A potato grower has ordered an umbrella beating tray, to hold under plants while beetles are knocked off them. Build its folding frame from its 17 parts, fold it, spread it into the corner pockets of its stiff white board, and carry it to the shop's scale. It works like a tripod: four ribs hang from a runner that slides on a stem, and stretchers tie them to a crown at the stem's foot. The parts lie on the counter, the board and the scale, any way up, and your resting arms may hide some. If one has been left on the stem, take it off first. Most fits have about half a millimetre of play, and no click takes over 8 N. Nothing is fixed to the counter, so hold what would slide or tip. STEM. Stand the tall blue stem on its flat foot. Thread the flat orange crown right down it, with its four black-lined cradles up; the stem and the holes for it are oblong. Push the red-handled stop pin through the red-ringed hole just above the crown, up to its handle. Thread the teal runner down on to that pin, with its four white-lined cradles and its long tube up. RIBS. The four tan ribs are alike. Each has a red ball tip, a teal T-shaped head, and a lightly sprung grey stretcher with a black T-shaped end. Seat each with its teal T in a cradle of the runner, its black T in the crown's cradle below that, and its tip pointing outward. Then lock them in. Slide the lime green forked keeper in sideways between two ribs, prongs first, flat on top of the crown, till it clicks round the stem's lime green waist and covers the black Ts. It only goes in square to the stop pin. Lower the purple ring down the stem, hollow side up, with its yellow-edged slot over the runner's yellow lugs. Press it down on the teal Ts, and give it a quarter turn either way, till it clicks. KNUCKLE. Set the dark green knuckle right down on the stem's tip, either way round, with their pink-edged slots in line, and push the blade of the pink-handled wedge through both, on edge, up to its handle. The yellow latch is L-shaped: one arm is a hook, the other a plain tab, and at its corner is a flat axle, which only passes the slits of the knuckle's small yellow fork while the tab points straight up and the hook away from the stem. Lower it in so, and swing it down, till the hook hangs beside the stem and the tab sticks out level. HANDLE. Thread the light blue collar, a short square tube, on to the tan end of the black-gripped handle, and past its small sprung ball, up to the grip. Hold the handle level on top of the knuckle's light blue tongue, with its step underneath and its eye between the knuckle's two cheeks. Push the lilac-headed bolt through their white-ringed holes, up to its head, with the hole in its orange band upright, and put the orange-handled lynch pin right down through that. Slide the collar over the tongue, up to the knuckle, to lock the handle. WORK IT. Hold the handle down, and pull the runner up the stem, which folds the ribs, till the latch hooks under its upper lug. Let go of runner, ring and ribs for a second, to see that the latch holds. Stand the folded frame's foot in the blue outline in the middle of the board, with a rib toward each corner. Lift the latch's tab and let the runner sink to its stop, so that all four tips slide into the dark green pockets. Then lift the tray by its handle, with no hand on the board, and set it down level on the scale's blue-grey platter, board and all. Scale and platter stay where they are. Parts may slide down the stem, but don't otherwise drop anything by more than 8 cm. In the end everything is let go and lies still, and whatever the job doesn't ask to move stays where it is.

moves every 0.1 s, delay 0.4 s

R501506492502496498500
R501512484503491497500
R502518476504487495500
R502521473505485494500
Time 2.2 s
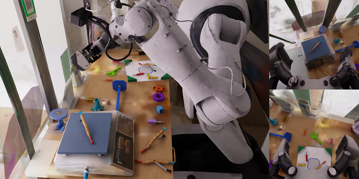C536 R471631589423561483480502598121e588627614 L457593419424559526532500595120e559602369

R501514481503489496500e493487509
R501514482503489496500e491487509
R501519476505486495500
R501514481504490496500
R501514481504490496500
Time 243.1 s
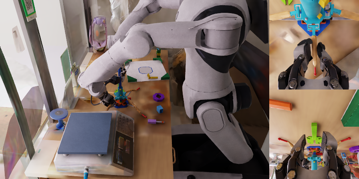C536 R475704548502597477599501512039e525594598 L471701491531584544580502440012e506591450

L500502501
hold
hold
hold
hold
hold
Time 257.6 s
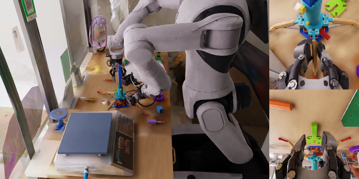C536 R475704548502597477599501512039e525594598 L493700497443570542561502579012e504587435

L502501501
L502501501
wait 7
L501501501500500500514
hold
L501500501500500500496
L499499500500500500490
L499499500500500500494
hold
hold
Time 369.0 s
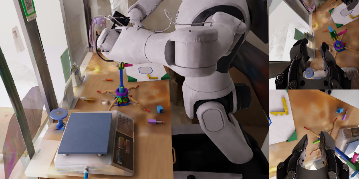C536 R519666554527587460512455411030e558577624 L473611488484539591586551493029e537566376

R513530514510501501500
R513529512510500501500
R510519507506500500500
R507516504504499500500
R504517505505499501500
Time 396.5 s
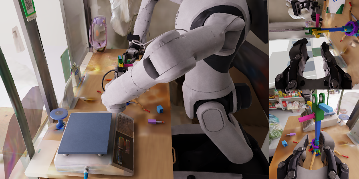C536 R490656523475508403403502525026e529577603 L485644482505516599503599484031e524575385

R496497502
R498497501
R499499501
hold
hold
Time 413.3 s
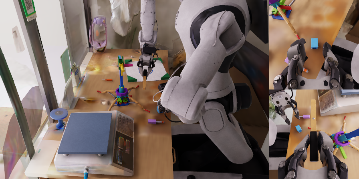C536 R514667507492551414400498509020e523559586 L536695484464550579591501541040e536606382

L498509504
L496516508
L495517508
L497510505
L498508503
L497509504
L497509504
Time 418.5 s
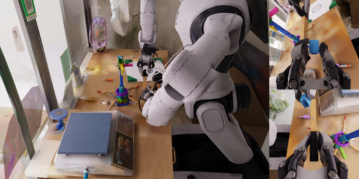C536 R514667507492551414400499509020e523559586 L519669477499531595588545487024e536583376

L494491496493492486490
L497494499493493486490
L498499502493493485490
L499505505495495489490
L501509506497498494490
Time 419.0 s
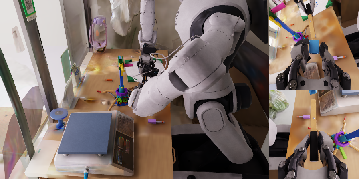C536 R514667507492551414400499509020e523559586 L513662472506541591594528481024e539575374

L501510506497498496490
L500509504498498497490
L500506504499499498490
L499506503498499497490
L499506503498499497490
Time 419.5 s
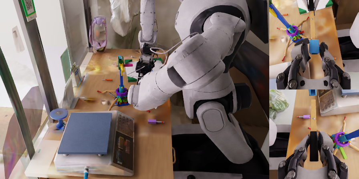C536 R514667507492551414400499509020e523559586 L513663474507548587599507489024e538573374

L500506503499499498490
L500506503499499498490
L499504501
L498501500
hold
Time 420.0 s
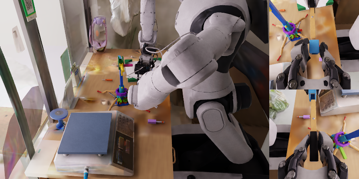C536 R514667507492551414400499509020e523559586 L513666476507550586600501491024e535574377

hold
L498501500
L497502500500500498490
L498502500
hold
hold
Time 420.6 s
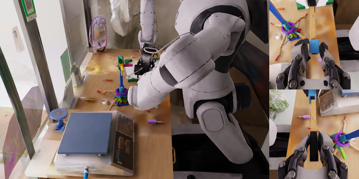C536 R514667507492551414400499509020e523559586 L513668476508550586600500491024e533574377

hold
L500500503
L500500506
L500500507
L501500507
L502500505
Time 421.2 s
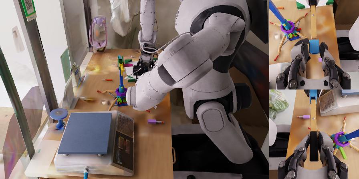C536 R514667507492551414400499509020e523559586 L512668476508550586600498491024e532574378

L502500505
L501500506
L500499505
L500500503
hold
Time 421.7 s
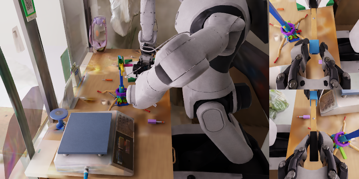C536 R514667507492551414400499509020e523559586 L512668479508550586600498491024e530574379

hold
hold
hold
L501500511
L502500522501499500490
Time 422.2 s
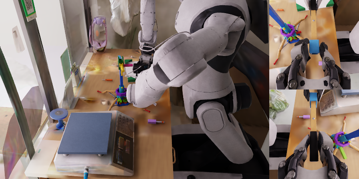C536 R514667507492551414400499509020e523559586 L513668481509550586600498491024e529575381

L503498528
L504498529
R500496496 L504493527503502500490
R501498497 L503496517
L502500509
L501499510
L502499513
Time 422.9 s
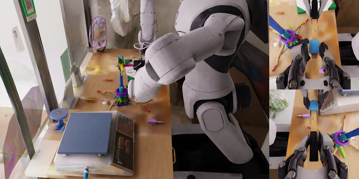C536 R514667508492551415400499509020e523559586 L513668491507550586600498493024e524577386

L502498515
L502499514
L502499513
L502498512
R500497497 L502495510
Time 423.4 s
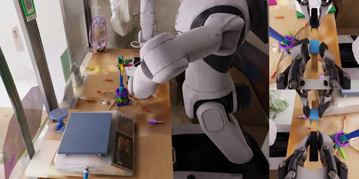C536 R514667507492551414400498509020e523559586 L513668497508549587600498492024e520578389

R500496495 L503494511
R500495495 L503493512
R501494494 L504492514
R501494493497499500490 L504491515
R501493492497499501490 L504491516503501500490
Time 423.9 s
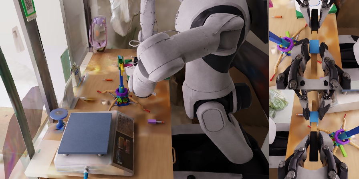C536 R514669509491553416400499509020e523559586 L513670500507551586600498493024e518579392

R501492491497499501490 L504490514503501500490
R502491489496499501490 L505489513504502500490
R502491489496499500490 L505488512504502500490
R502491489496499500490 L505488512504502500490
R502491489496498500490 L505488512504502500490
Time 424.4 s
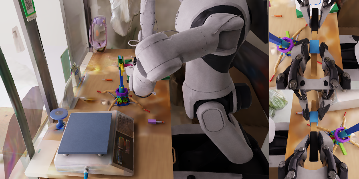C536 R513670510491554416401499510020e523559586 L513671501507553585600498494024e517579393

R502491489496498501490 L505488512504502500490
R502491489496499501490 L505488512504502500490
R502490489496499501490 L505488512504502500490
R502490489496499500490 L505488512504502500490
R502491489496498500490 L505488512504502500490
R502491488496498501490 L505488512504502500490
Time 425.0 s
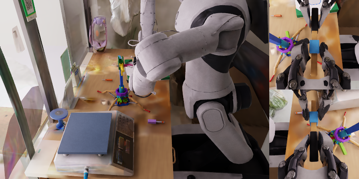C536 R513670511491554416401499510020e523559586 L513671502507553585600498494024e517579394

R502490488496499501490 L504488512504502500490
R502490488496499501490 L504488511504502500490
R502490489496498500490 L505487511504502500490
R503490489496498500490 L505487512504502500490
R502490489496498501490 L505488512504501500490
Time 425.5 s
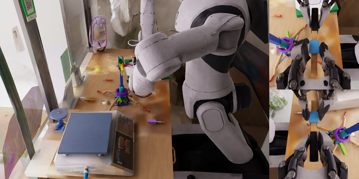C536 R513670511491554416401499510020e523559586 L513671502507553585600498493024e517579394

R502491489497498501490 L504488511504501500490
R502491488496499501490 L504488511504502500490
R502490488496499501490 L505488511504502500490
R502490489496498500490 L505488511504502500490
R502490489496498500490 L504487511505502500490
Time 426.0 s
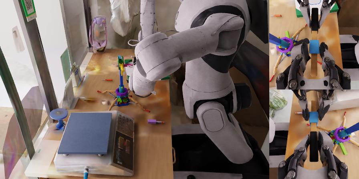C536 R513670511491554416401499510020e523559586 L513671502507553585600498494024e517579394

R502490489496499501490 L504488511505502500490
R502491489497499501490 L504488511504501501490
R502491489497498501490 L504488511504501500490
R503491488496498500490 L505488511504502500490
R502491488496498500490 L505488511504502500490
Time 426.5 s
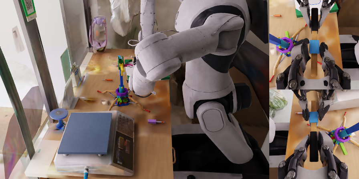C536 R513670511491554416401499510020e523559586 L513671502507553585600498493024e517579394

R502491489496498501490 L504488511504502500490
R502491489496498501490 L504488511504501500490
R502490489496499501490 L504488511504501500490
R502490489496499501490 L504488511504502500490
R503491489496498500490 L505488511504502500490
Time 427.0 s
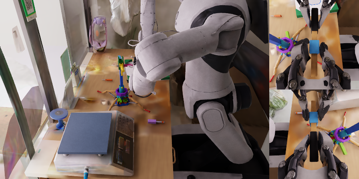C536 R513670511491554416401499510020e523559586 L513671502507553585600498493024e517580394

R502491489497498500490 L504488511504502500490
R502491489497498500490 L504488511504502500490
R502491489496499501490 L504488511504501500490
R502491489496499501490 L504488511504501500490
R503491489496498500490 L505488511504502500490
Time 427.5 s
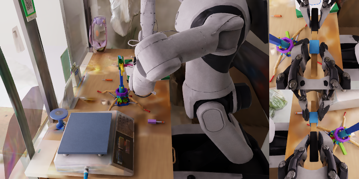C536 R513670511491554416401499510020e523559586 L513671502507553585600498493024e517580394

R503491489497498500490 L505488511504502500490
R502491489497498501490 L504488511504502500490
R502491489496498501490 L504488511504502500490
R502491489496499500490 L504488511504502500490
R502491489496499500490 L504488511504501500490
